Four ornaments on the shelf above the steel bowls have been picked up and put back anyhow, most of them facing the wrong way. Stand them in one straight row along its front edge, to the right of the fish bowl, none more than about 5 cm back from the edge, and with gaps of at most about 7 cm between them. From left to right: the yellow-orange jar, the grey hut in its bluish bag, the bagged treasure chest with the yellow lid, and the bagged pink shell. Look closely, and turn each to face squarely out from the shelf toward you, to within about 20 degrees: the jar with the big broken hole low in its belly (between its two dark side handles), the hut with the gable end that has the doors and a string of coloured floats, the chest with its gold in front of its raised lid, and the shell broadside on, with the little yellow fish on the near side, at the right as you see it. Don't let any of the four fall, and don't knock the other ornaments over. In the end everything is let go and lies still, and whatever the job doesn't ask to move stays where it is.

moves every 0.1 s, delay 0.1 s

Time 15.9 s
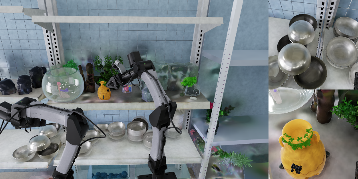C522 R470593496417548529535503594093 L373632461488555583599496516094

R506510490502482501500
R502505491502488502500
R499502492500491502500
R496501492499493503500
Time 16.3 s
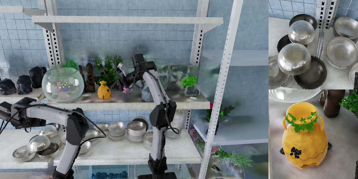C522 R472596495416549522525500597093 L373632461488555583599496516094

R496497493499494503500
R496497494498495503500
R496497494498495504500
R497497496498496503500
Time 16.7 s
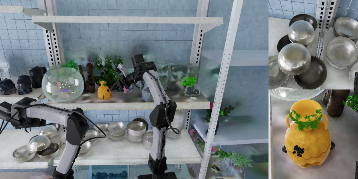C522 R472596494415548519522500598093 L373632461488555583599496516094

R498498498498497502500
hold
hold
R499501503
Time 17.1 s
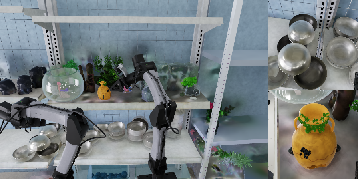C522 R472595492413546516519501598093 L373632461488555583599496516094

R499502504
R499502503
R500501502
hold
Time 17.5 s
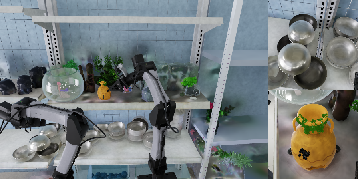C522 R471595493413547516519503598093 L373632461488555583599496516094

hold
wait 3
R487498501500495504500
R474496501500490509500
R458498504501484513500
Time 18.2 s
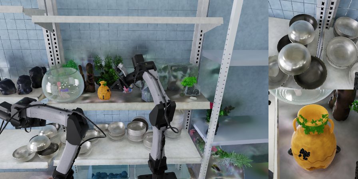C522 R470595494412545514517503598093 L373632461488555583599496516094

R447500506502480515500
R453510507502480514500
R464518505502482512500
R479520502503487509500
